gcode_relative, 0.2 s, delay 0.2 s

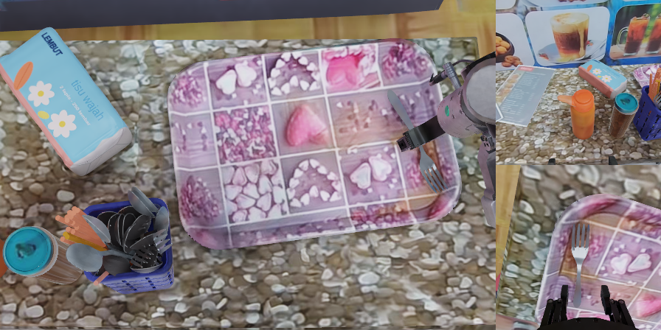R 358 -282 65, 13 2 -99, -7 100 1, 43. L 259 442 258, 76 -28 -58, -36 -93 -2, 69. Camera 178 53 959, 25 -9 -97, -35 -94 0

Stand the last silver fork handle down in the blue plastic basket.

T1 G91 G1 X-0.1 Y0.8 Z0.5 A0.0 B0.1 C0.0 S43.3
